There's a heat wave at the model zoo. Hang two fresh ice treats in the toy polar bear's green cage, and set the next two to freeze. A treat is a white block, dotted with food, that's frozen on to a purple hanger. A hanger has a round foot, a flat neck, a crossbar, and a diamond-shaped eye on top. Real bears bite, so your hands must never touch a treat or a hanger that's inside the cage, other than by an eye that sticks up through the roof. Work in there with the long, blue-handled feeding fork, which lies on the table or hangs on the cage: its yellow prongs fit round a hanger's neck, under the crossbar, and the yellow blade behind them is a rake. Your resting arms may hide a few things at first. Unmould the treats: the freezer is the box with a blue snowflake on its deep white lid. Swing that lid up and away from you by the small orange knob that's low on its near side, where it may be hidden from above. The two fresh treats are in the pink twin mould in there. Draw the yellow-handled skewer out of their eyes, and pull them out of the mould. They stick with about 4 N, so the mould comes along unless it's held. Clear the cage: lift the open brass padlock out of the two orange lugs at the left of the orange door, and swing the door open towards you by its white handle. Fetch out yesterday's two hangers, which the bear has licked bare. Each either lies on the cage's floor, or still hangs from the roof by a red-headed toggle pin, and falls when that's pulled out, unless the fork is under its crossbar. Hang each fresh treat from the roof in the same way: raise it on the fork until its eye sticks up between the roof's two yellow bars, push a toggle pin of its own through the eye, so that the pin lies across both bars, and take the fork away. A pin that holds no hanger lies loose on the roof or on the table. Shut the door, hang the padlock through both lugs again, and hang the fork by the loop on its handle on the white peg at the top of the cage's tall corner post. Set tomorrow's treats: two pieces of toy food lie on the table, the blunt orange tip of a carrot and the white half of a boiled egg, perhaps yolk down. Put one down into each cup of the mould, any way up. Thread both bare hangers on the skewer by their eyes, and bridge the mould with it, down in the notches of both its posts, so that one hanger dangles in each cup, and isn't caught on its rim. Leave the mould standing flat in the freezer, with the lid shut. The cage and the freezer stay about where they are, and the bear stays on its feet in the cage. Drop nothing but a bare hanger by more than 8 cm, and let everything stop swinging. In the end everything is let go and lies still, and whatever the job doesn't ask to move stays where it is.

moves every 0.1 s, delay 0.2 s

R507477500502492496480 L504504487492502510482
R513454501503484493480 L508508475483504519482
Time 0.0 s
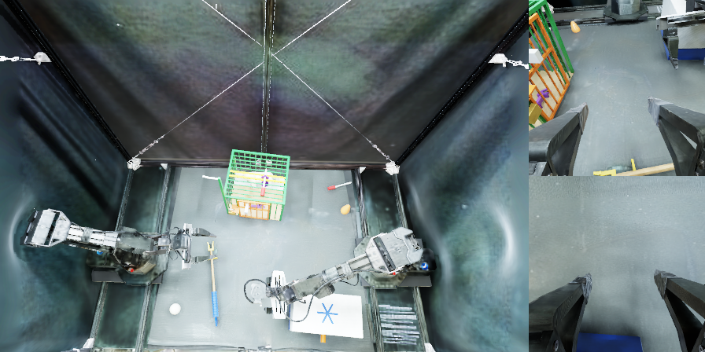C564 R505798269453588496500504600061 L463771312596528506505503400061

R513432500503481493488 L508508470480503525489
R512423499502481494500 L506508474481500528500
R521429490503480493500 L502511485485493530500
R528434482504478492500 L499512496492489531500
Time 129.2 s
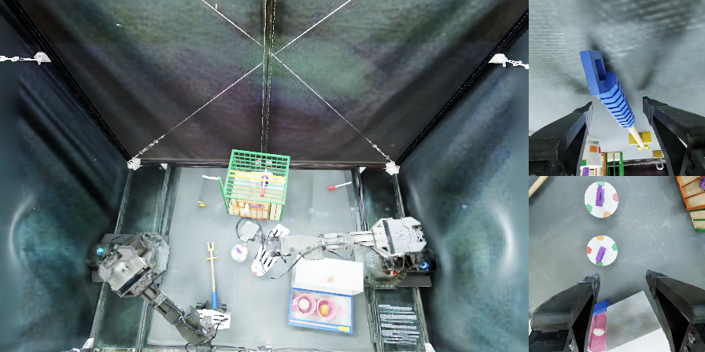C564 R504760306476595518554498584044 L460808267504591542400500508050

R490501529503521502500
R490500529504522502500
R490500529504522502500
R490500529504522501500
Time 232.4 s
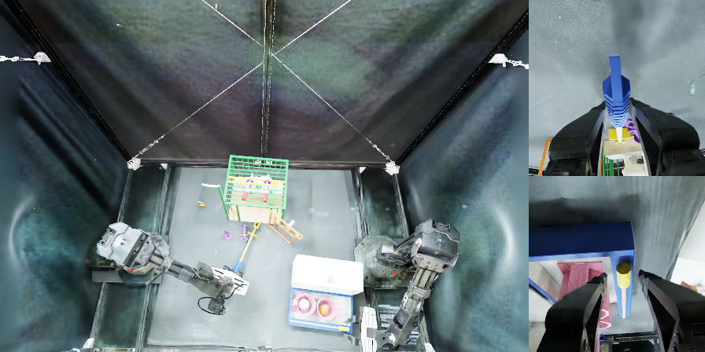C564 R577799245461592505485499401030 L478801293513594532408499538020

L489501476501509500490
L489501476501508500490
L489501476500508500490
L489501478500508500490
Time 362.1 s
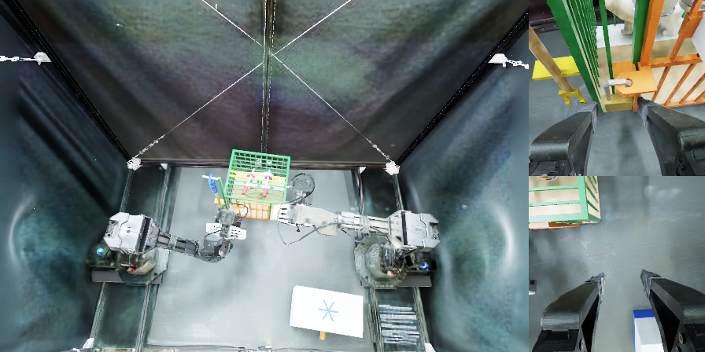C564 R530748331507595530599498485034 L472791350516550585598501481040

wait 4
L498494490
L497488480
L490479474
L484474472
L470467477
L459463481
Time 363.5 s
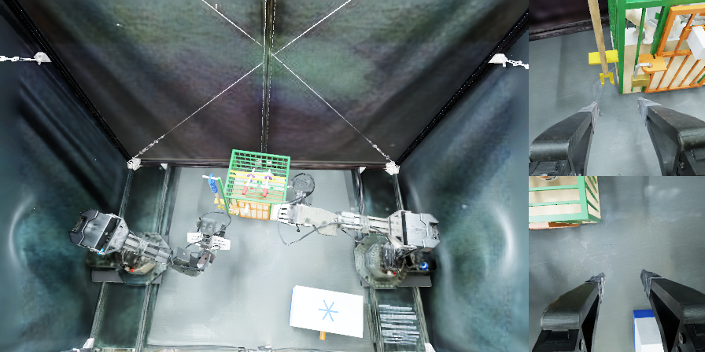C564 R530748331507595530599498485034 L460776337517550585598500481040

hold
hold
hold
hold
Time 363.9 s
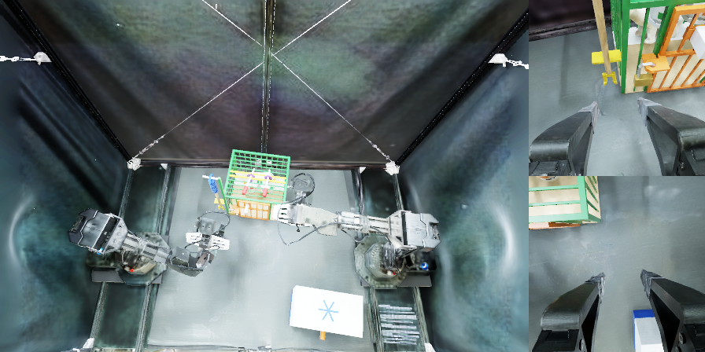C564 R530748331507595530599498485034 L459775337516550585598500481040

hold
hold
hold
hold
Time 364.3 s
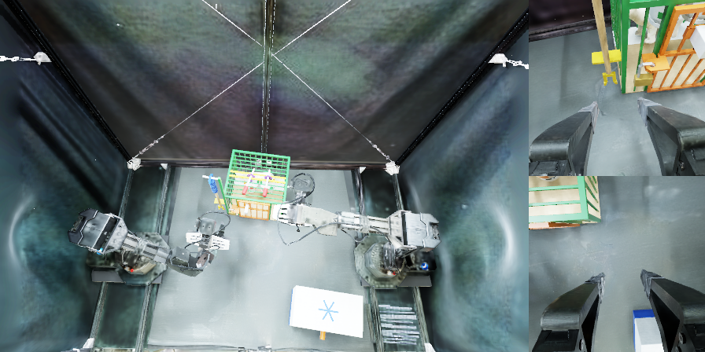C564 R530748331507595530599498485034 L459775337516550585598501481040

hold
hold
hold
hold
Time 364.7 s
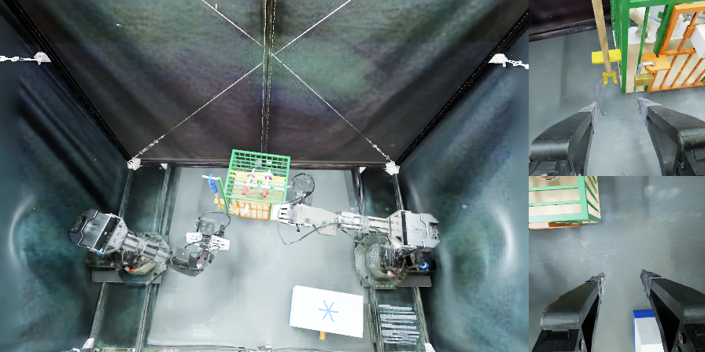C564 R530748331507595530599498485034 L459776337516550585598501481040

done
